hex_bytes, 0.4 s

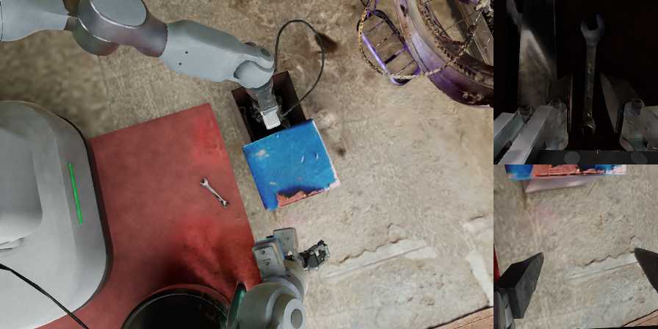R 131 827 -41, 33 89 30, 89 -40 22, 81. L 76 1096 326, 20 96 -20, -92 11 -37, 25. Camera 1110, 0 98 17, 100 0 0

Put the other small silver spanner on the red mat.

8008008008008008003448087FD80980180D802D76
